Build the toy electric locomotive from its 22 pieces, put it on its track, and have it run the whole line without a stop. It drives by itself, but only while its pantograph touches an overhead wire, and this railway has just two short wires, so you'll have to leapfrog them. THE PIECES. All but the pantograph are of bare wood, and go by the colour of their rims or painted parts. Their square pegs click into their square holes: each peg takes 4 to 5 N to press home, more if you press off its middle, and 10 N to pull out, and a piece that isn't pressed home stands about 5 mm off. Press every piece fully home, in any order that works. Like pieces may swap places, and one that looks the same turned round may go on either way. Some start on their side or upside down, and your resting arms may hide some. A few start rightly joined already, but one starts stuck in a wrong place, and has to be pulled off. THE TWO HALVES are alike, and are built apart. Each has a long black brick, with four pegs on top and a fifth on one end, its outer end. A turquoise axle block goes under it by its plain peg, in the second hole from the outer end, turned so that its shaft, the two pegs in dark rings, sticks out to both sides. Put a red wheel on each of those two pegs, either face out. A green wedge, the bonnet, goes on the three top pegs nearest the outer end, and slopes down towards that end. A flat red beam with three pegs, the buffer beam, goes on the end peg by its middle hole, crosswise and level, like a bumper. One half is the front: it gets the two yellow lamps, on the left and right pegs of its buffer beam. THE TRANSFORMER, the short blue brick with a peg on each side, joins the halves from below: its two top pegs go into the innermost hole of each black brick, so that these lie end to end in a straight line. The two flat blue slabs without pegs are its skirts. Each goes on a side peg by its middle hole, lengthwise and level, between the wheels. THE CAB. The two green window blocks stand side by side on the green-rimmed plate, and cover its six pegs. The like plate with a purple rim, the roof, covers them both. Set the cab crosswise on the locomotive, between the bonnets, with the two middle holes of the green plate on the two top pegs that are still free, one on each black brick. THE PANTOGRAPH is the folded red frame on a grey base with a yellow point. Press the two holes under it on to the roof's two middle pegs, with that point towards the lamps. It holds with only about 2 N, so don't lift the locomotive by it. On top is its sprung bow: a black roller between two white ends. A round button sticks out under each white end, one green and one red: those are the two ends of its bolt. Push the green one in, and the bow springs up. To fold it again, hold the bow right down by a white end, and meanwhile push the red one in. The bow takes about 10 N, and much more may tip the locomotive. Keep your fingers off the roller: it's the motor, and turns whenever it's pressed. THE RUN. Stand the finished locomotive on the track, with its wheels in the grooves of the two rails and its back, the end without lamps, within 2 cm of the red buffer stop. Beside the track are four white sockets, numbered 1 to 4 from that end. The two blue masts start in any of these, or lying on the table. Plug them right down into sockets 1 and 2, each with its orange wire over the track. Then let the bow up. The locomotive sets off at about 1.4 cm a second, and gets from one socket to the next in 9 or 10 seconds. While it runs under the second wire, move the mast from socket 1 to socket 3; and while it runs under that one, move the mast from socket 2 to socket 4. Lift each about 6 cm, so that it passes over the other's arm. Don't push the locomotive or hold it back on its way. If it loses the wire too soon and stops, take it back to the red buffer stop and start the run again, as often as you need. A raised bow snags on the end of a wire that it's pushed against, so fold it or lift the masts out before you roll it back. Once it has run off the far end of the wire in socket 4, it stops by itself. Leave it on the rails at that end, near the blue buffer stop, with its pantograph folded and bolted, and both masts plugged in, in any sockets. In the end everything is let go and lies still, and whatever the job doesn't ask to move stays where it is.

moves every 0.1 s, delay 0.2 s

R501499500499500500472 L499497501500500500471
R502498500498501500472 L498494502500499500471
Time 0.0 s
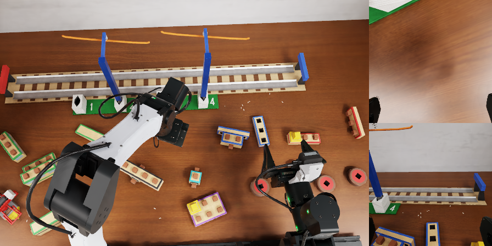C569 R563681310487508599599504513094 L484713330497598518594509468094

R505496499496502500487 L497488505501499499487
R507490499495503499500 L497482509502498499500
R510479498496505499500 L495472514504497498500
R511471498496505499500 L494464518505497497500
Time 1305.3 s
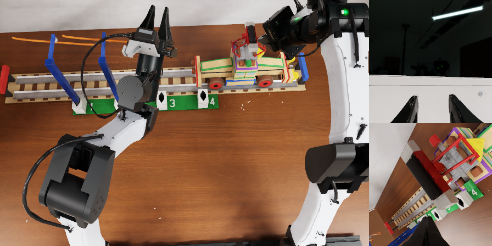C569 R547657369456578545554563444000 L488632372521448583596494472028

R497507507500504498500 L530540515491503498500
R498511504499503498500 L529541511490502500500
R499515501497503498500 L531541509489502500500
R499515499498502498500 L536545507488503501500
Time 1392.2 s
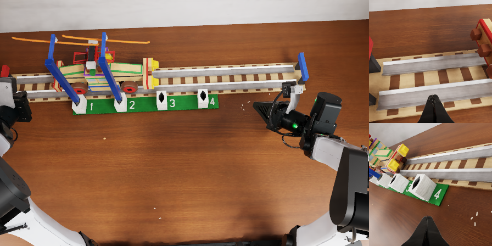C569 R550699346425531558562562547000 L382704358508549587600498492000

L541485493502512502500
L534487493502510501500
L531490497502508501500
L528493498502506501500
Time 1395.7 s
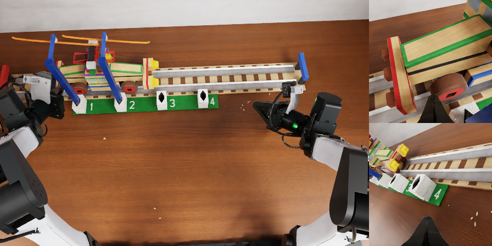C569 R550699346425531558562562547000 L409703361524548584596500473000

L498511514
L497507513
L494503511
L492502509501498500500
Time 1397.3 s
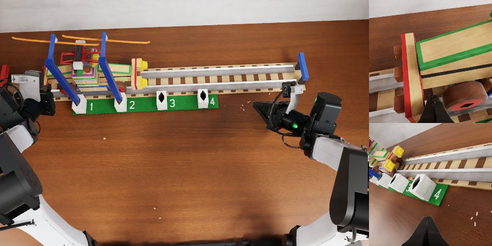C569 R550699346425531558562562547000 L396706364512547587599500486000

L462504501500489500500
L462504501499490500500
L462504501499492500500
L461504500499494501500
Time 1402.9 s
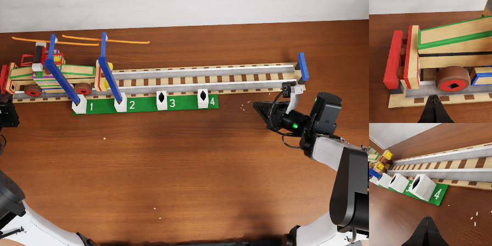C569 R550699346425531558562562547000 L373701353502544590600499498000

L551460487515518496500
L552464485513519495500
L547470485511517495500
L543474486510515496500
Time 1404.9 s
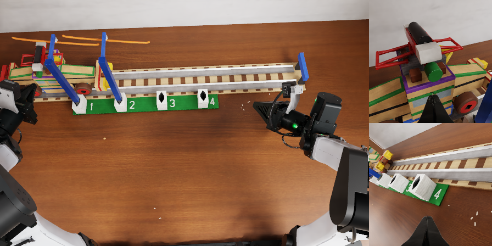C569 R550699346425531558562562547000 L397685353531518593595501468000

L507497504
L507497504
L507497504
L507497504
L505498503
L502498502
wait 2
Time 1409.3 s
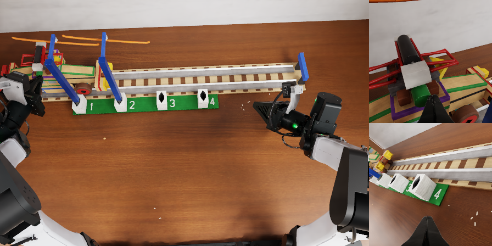C569 R550699346425531558562562547000 L401683359529518594595504470000

L494502492499501498500
L496503483498506496500
L496505472497506495540
L493503463498504497540
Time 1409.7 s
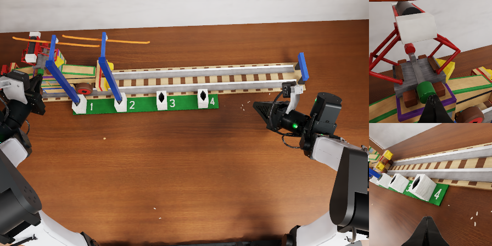C569 R550699346425531558562562547000 L401684359528518594596503471000

L493496457500503500523
L492483456504503503500
L493477466506503506500
L502490477504499507500
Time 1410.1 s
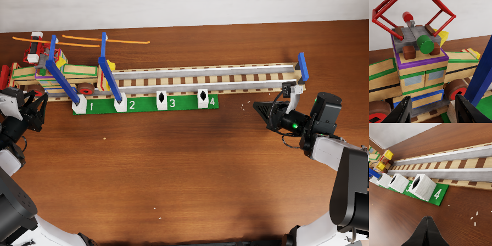C569 R550699346425531558562562547000 L399689347533522592594492468039

L511505484502495507500
L517518494499491505500
L517524504497488504500
L517527512495486502500
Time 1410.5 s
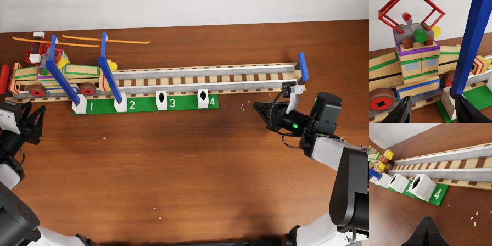C569 R550699346425531558562562547000 L401689339531520593595496469040

L506523509495487500500
L508526505495482499500
L515524503497478500500
L513522501497481499500
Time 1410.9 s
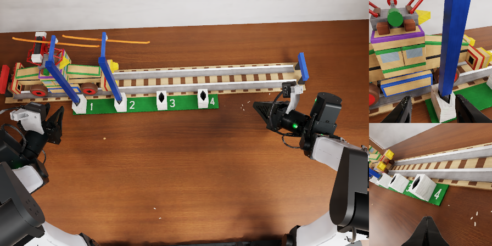C569 R550699346425531558562562547000 L409696342523523595597500476040

L509521502498479496500
L505514504501475497500
L500510515501480497500
L488507523499485497500
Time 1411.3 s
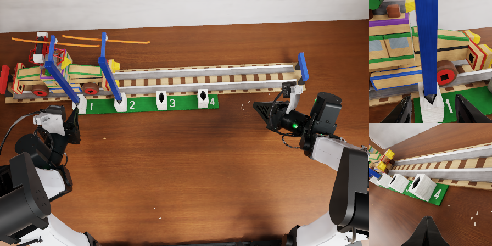C569 R550699346425531558562562547000 L419701344510521597599501490040

L477498527501488500500
L480490526504491501500
L487494521503494501500
L491498519501495501500
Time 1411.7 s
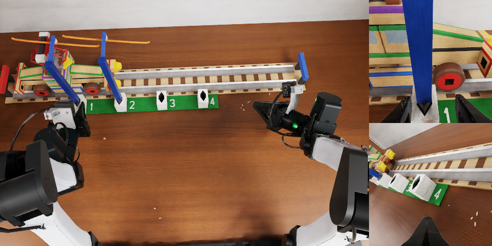C569 R550699346425531558562562547000 L420704350500521598600499500040

L492497515501496501500
L492495512502496501500
L492496510502497501500
L493496508502497501460
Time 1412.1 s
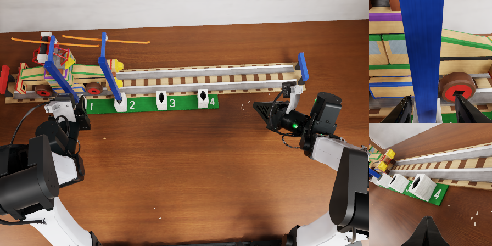C569 R550699346425531558562562547000 L419704354499521598600499502040

L493494505502497501460
L496492504502499501484
L497491504503499501484
L498485506505500502484
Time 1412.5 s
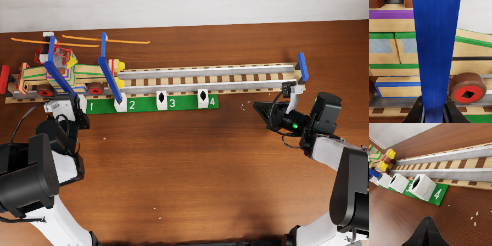C569 R550699346425531558562562547000 L418705355496521598600499504016

L498480508506500502490
L498480508506500502490
L498481508506500502490
L498481508506500502490
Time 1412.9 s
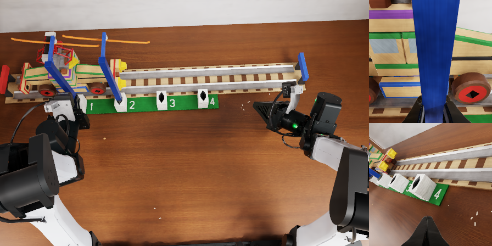C569 R550699346425531558562562547000 L418705355496521598600499504016

L498481508506500502490
L498481508506500502490
L498481508506500502490
L498481508506500502490
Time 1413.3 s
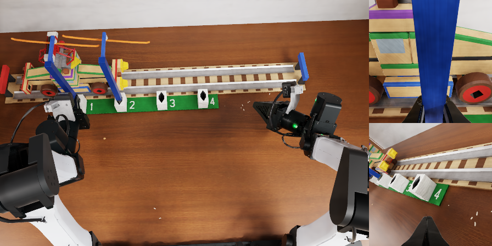C569 R550699346425531558562562547000 L418705355496521598600499504016

L498482507506500501490
L498482507506500502490
L498482507505500501490
L498482507505500501490
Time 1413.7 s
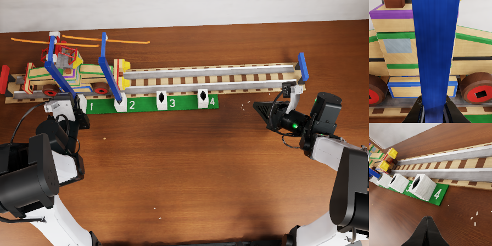C569 R550699346425531558562562547000 L418705355496521598600499504016

L498482507506500501490
L498482507506500501490
L498482507506500502490
L498482507505500501490
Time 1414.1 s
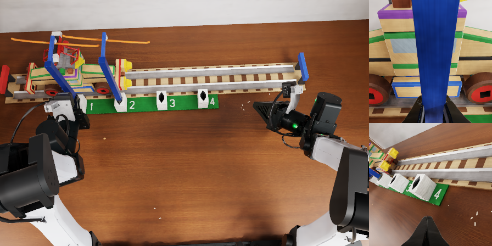C569 R550699346425531558562562547000 L418705355496521598600499504016

L498482507505500501490
L498482507506500502490
L498482507506500501490
L498482507505500501490
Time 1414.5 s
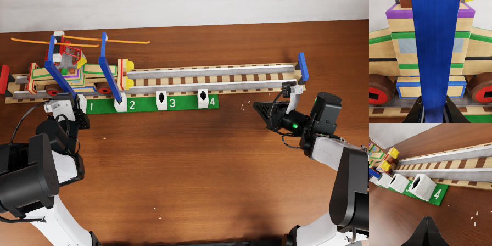C569 R550699346425531558562562547000 L418705355496521598600499504016

L498482507505500502490
L498482507506500502490
L498482507506500502490
L498482507505500501490
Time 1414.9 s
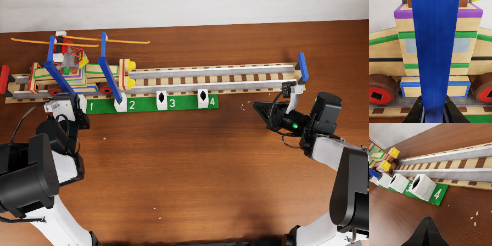C569 R550699346425531558562562547000 L418705355496521598600499504016

L498482507505500501490
L498482507506500502490
L498482507506500502490
L498482507505500502490
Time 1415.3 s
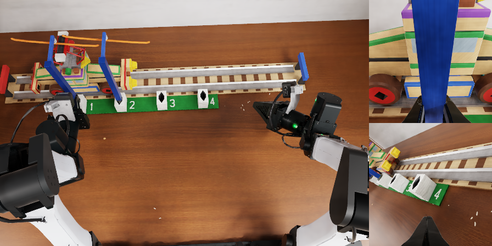C569 R550699346425531558562562547000 L418705355496521598600499504016

L498482507505500501490
L498482507506500502490
L498482507506500502490
L499482507505500502490
L498482507505500502490
L498482507506500502490
L498482507506500502490
L499482507505500501490
L497474503508499503490
L495465499510499504490
L496454498510499504490
L496443497510499504490
L498439494509499503490
L499443492508499503490
L499458493504499502490
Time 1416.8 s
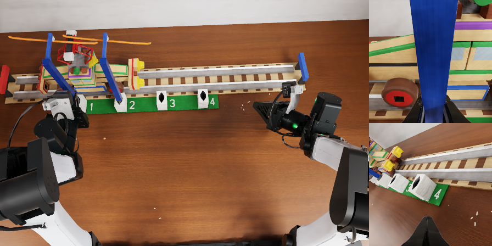C569 R550699346425531558562562547000 L418700355495521598600500505016

L498475493500499500490
L508492485496499499490
L518497479496498499490
L519495478
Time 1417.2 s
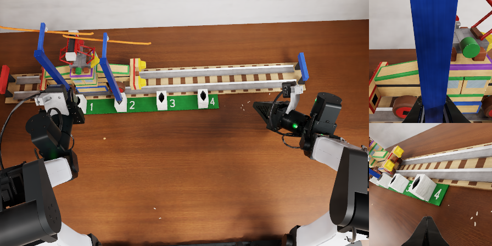C569 R550699346425531558562562547000 L418691353496522598600499505016

L524494480499498500490
L526494481499496501490
L525492482500495501490
L527490486502495502490
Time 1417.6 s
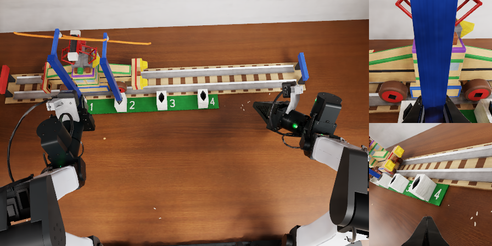C569 R550699346425531558562562547000 L428692348498527596600498502016

L527491488502494502490
L523494489501493502490
L523492494502493501490
L522489499503492501490
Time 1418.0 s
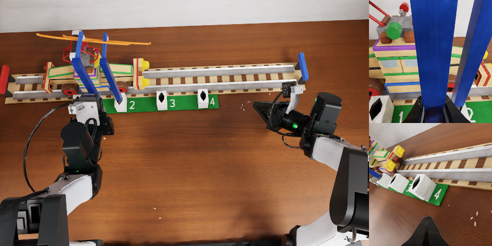C569 R550699346425531558562562547000 L442691345501527596600499500016

L522486503504491501490
L524486507505491501490
L524484513505491501490
L522487514504491501490
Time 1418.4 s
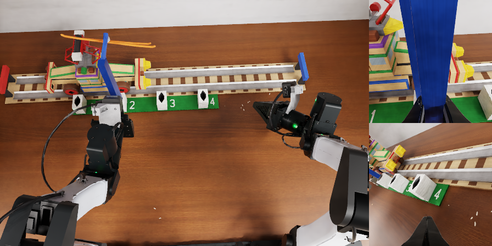C569 R550699346425531558562562547000 L456690344501527596600501498016

L521488516505491500490
L522490518506491499490
L521491519506491499490
L520494523507492498490
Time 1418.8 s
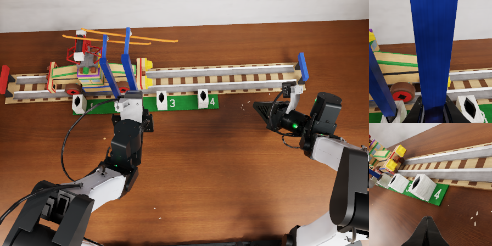C569 R550699346425531558562562547000 L469689347501524597600501499016

L518497527507492497490
L512500524506492498490
L507502518504493499490
L501498512504494499490
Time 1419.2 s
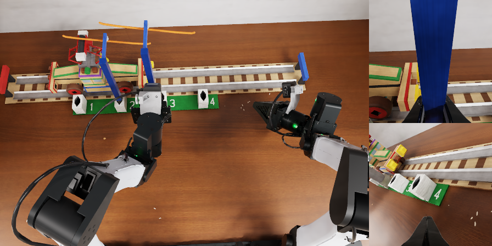C569 R550699346425531558562562547000 L480689354499519598600499501016

L497495510504494499490
L491506502500494501490
L487519494495495504490
L487522492494495504490
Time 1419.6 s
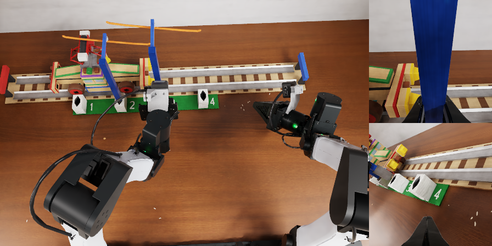C569 R550699346425531558562562547000 L483692357498517598600499502016

L487523492493495504490
L486525491493496505490
L486526491493496505490
L485531489491496507490
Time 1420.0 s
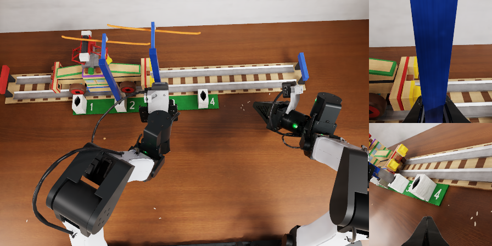C569 R550699346425531558562562547000 L482694357497520598600500503016

L484536487490496507490
L485535489490496508490
L486534490490496508490
L483546486488497509490
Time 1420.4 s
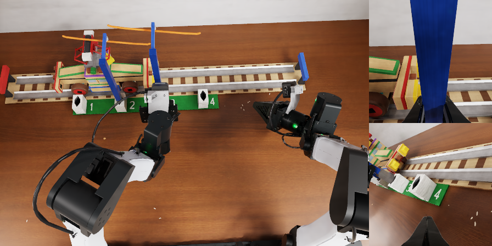C569 R550699346425531558562562547000 L483695357498520598600499503016

L481560481486497510490
L481562480486497510490
L481568478483498512490
L481569478482498512490
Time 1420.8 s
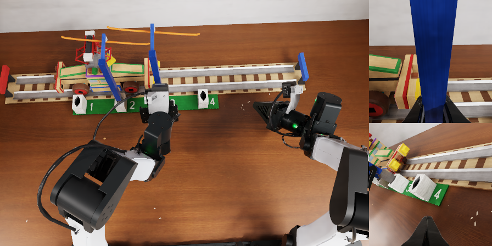C569 R550699346425531558562562547000 L483697357497520598600499503016

L481566479482498513490
L483569481483498509490
L483568481482498508490
L483567481481499509490
